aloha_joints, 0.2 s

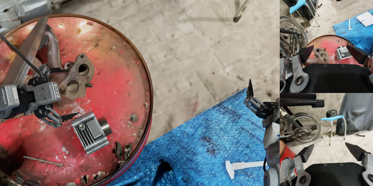R joints -78 74 28 115 14 -23 -2, 536 -211 145, 95 15 -28, 16 -99 0, 101. L joints 125 -23 -91 -124 -35 23 54, 366 281 251, 45 -54 -71, -87 -44 -22, 101. Camera 140 71 1121, 28 6 -96, 20 -98 0
[2.180, -0.393, -1.593, -2.167, -0.608, 0.401, 0.942, 1.00, -1.362, 1.294, 0.494, 2.011, 0.240, -0.409, -0.031, 1.00]

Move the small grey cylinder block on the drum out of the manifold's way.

[2.144, -0.173, -1.469, -2.180, -0.502, 0.318, 0.946, 1.00, -1.362, 1.294, 0.494, 2.011, 0.240, -0.409, -0.031, 1.00]
